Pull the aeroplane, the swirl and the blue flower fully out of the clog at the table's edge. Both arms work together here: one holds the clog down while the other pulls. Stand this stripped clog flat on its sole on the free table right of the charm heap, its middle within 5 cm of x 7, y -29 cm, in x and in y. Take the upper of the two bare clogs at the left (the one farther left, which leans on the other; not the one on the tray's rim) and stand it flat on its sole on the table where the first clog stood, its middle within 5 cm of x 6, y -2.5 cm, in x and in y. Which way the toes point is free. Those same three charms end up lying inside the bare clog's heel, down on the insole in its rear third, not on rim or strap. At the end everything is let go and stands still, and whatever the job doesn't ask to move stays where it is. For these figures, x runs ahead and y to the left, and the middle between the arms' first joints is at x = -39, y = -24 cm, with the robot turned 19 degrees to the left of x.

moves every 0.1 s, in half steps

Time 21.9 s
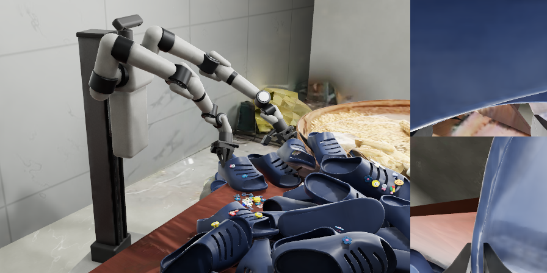C520 R521700700494579440591530529007e477602685 L597694733551583477477539589061e504606767

hold
hold
hold
hold
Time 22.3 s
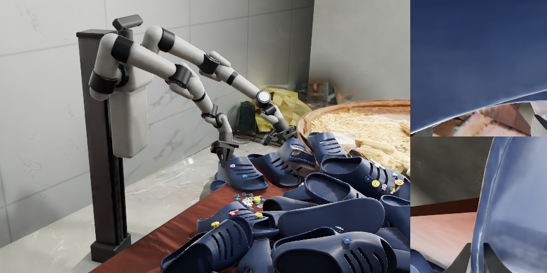C520 R521700700494579440591530529007e477602685 L598694732551583477476540589061e504606767

L484476509500500500488
L468452516500500500488
L461432524503498499477
L470420534503496497485
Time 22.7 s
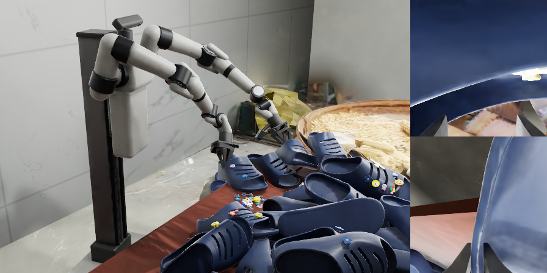C520 R521700700494579440591530529007e477602685 L590686732549583474478540589038e501597776

L458436499507492505491
L443456464510488512500
L432468430512490515500
L430472423510490514500
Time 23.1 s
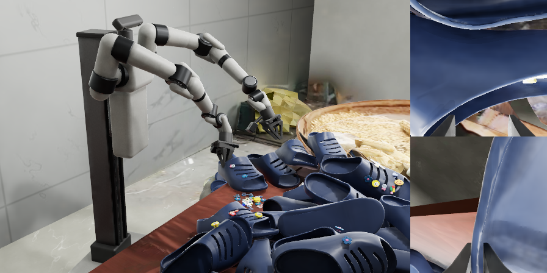C520 R521700700494579440591530529007e477602685 L578678724544588483470532590033e498588780

L434478426512488515500
L427486420511490517500
L426492413510492519500
L426498413512490519500
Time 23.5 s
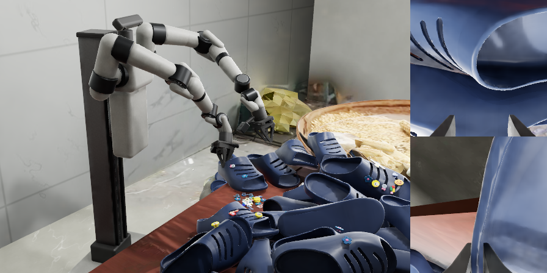C520 R521700700494579440591530529007e477602685 L565675708534594493460521589033e500585774

L429506416513490518500
L426508411511492517500
L426514411510490519500
L429518410510490519500
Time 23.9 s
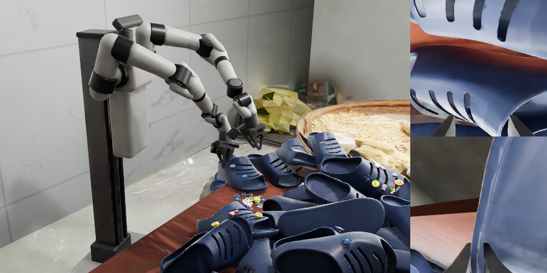C520 R521700700494579440591530529007e477602685 L551677691523597503452509587033e503587762

L438520415508490518500
L439530428510490519500
L455544449508492512500
L465554457502498505500
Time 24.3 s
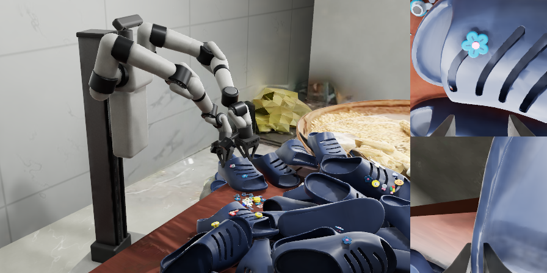C520 R521700700494579440591530529007e477602685 L542683677514599508447501585033e504594750

L477558476
L488554487
L494534498
L497514501
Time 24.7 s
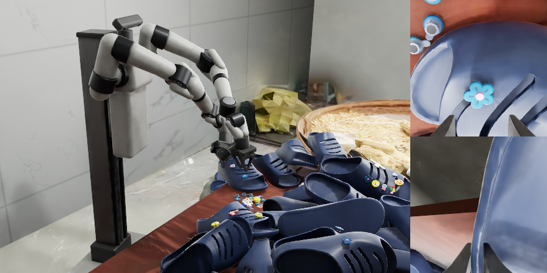C520 R521700700494579440591530529007e477602685 L539691675512599509447499585033e504599746

hold
hold
hold
L506518500
L511534500
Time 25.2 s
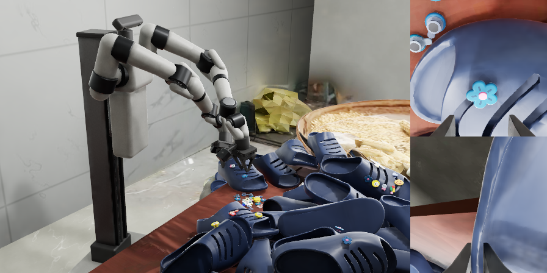C520 R521700700494579440591530529007e477602685 L540693675513599509446500584033e504600745

L506538502
L497534501
L498524499
L500518500
